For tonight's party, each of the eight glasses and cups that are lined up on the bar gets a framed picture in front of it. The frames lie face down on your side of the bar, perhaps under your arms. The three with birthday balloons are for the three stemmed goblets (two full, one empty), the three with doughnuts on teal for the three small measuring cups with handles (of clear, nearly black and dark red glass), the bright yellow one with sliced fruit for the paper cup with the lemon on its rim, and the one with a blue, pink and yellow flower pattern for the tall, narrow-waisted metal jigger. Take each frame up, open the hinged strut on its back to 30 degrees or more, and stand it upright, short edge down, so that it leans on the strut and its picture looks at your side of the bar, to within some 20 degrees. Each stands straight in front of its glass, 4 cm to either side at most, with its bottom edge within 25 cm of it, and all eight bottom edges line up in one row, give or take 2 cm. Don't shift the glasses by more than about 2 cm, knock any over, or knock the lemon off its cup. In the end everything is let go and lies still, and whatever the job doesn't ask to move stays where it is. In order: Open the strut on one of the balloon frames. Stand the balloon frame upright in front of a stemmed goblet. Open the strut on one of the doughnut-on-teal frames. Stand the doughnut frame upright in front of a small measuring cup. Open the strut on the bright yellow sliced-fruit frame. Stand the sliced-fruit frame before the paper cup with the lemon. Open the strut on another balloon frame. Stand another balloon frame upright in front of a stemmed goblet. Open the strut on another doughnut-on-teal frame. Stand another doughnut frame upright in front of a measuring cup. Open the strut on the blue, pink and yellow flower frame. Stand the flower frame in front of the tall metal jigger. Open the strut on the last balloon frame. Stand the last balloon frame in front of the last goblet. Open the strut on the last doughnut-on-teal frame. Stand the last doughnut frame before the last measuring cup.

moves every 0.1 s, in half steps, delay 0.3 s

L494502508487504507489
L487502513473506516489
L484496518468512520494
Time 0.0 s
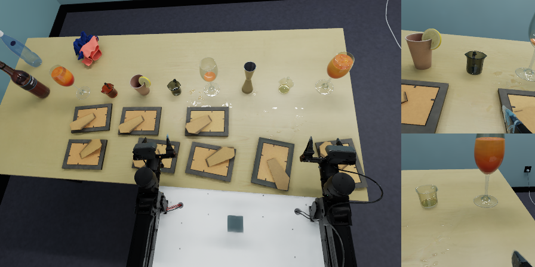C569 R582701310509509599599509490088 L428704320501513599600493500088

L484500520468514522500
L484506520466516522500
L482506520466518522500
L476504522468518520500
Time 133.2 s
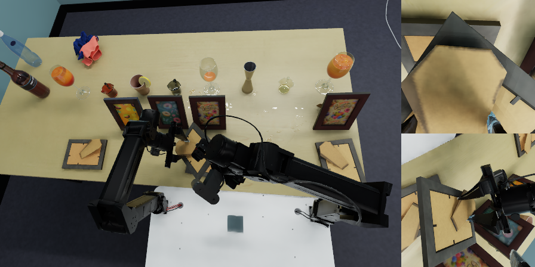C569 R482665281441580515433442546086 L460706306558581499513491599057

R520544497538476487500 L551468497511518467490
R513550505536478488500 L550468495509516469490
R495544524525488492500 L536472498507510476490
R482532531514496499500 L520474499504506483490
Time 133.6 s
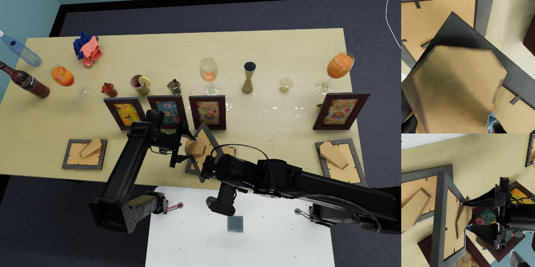C569 R488673276444580522422440521086 L468704306570572496522484596057

R480522531506500501500 L513478501502504489490
R483522526 L510480500502502489490
R485522522 L510478500502502489490
R486520518 L510478500502502489490
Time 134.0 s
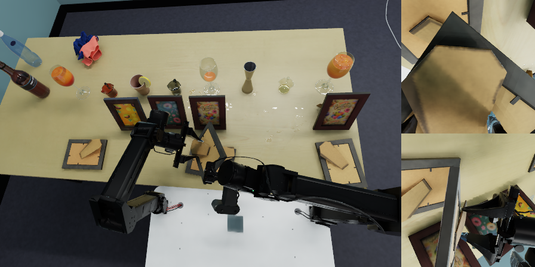C569 R488680279445579528419441507086 L472703305574567494526480595057

R489518515 L508482500502502491490
R491516514 L504488501
R491516514 L502494502
R491516516
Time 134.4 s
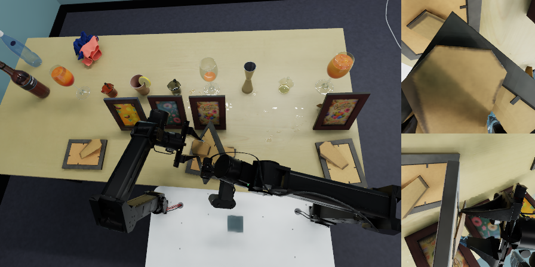C569 R486683282445579528419441507086 L473701305576564494526479594057

R491516514
R494514512
R497510507
R497508507
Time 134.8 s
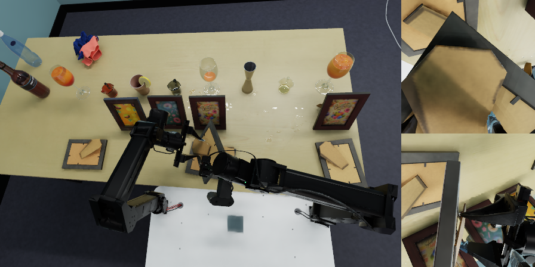C569 R484685284445579528420441507086 L473700305577563494526478594057

R497506505
R499506504
R499506506
R499504504
R499502504
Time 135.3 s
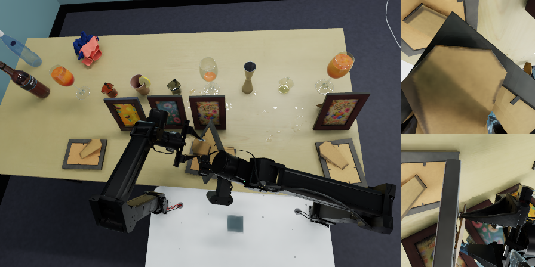C569 R484686285445579528419441507086 L474700305577563494526478594057

hold
hold
hold
hold
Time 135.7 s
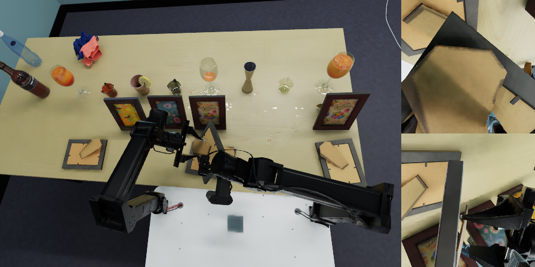C569 R484687285446579528419442507086 L474700305577563494526478594057

R502500500500500500460
R503504497500500500460 L500498500
R503504497500500500460
R505504497500500500460 L500500498
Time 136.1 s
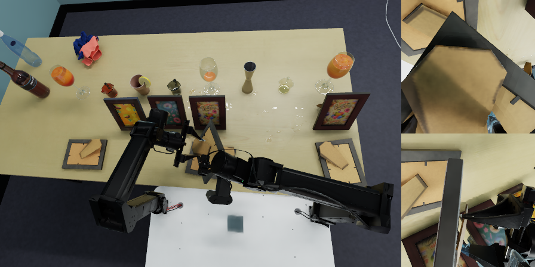C569 R484687285446579528419442507078 L474700305577563494526478594057

R503502497500500500461
R503500497500500500478
R502498498500500502488
R502500498500498502488
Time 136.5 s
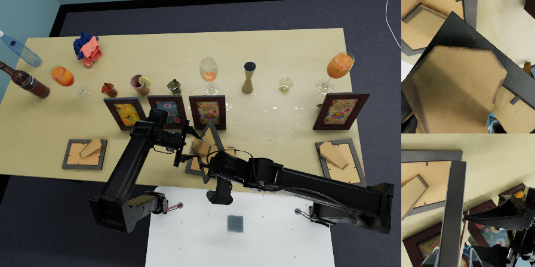C569 R484687285446579529419442507018 L474700305577563494526478594057

R500500498500498500488 L494498499503494514490
L487494499509490529490
L484490502513486538490
L484492502511486539490
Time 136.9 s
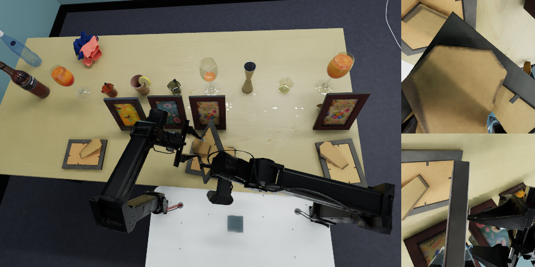C569 R485687285446579529419442507013 L473700305577563494525477594057

L484492500511486539490
L484492500511486539490
L484492500510486537490
L484492500510486535490
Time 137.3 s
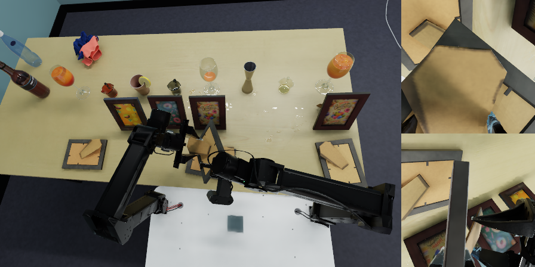C569 R485687285446579529419442507013 L471697305562578505523475594057

L485496499506490527490
L487496499506490527490
L487494499509488531490
L487494499508490527490
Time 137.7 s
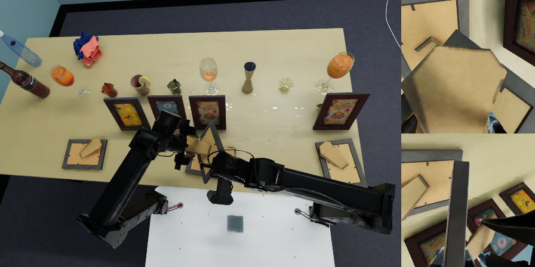C569 R485687285446579529419442508013 L470694305544588515522473594057

L490500500504494516490
L492502502502496508490
L493504504501498506490
L493504504
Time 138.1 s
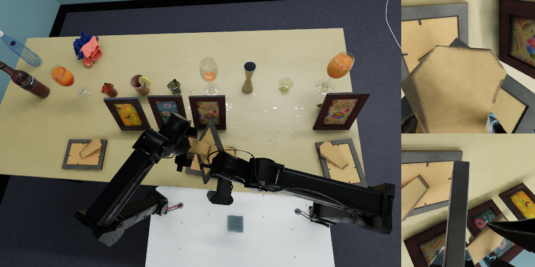C569 R484687285446579528419442507013 L469693304531593521521471593057

L493504504
L493502504
L495502503
L495502503
L495502503
L497502503
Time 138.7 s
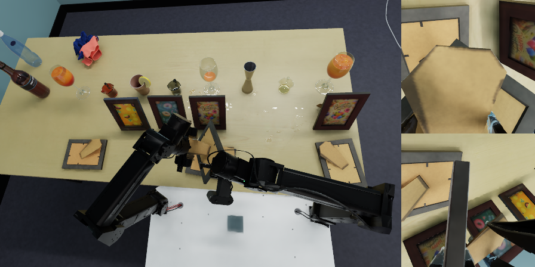C569 R484687285445579528419442507013 L469693304530593522521472594057

L497502503
L497502503
L497502503
L497502503
L496502501
L496502501
L497500503
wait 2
L498500500500500502523
L498500500500500502523
L500500502500500500518
R497492505499506506490 L510496500501500494500
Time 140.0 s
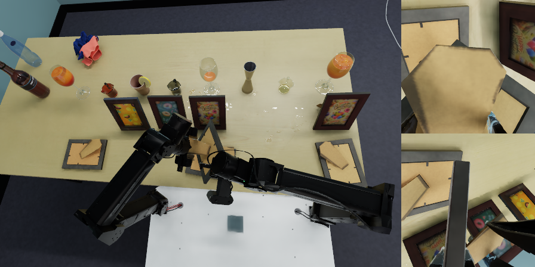C569 R484687285446579528419442506013 L469693304529593522521472594058

R495492505499506506490 L510496500501500494500
R495492505499506506490 L508496498
R497492505 L504498499
R499494504 L494476493
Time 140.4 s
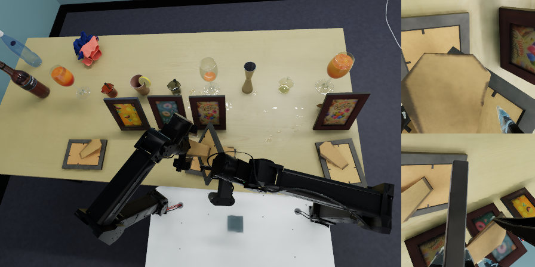C569 R485688284447580527417444505013 L468693304526594522522472593078

R500498502 L489454488
L485440487500506500500
R500500500 L485442487499512504500
R524498515494506499490 L499460494500526508500
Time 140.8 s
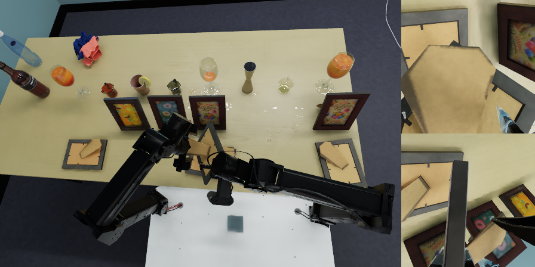C569 R485687285446579528419442506013 L468690304528593523522471593078

R548498532487514499490 L509478502503536512500
R564500539483518498490 L514488509505542511500
R567504532479516497490 L515490511507544511500
R565504526477516497490 L517492512507544511500
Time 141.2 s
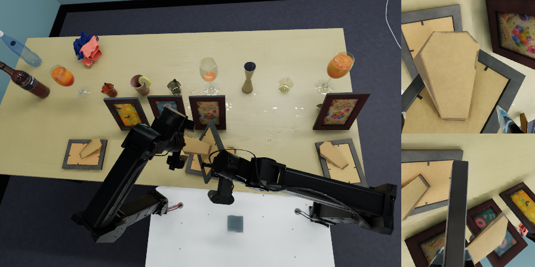C569 R487687287446579529420441510013 L467680303529593521531470590078

R565504522477516499490 L519494512505544511500
R566506520477516499490 L519496512505544511500
R566506518475516499490 L517498511505544511500
R569510513473518500490 L514500509506544509500
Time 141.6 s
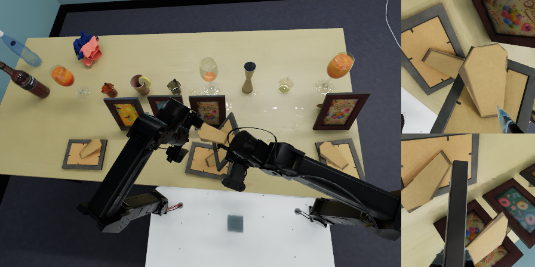C569 R500686295450582527422443527013 L470678306528594518555469578078

R568510509474518502490 L514504509506544509500
R569508505472520502490 L515508505504544509500
R568510501468520503490 L515512503504544509500
R569508497467522508490 L514516499504544509500
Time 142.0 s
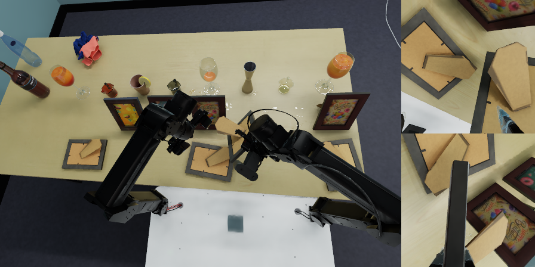C569 R513686301453585524428447545013 L474678309527595513575471559078

R567504497467522510490 L514518499504544509500
R563498496468524511490 L514522497504544509500
R560496494466526514490 L512524497506544509500
R554488496470526519490 L512526497506544509500
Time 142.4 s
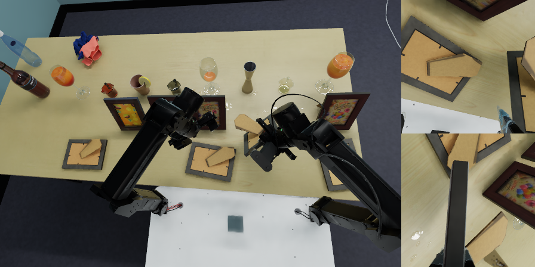C569 R527686304454587518439454564013 L477680310525597509589474537078

R549486497472528521490 L510528498506542509500
R544482496474528522490 L510530498506542509500
R542482497472528523490 L509528496506542507500
R538482495473528525490 L509528496506542507500
